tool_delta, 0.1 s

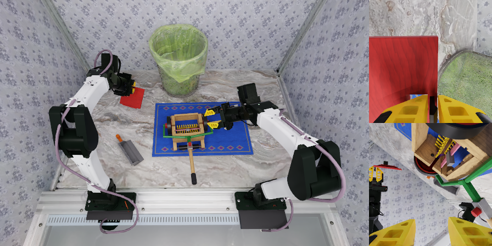R 97 670 407, -83 54 15, 24 57 -78, 30. L -255 699 605, 24 82 52, 24 -57 78, 8. Camera 853, -1 87 50, 100 1 0

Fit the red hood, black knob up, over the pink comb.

R466447520507482478501 L478492454478490502492
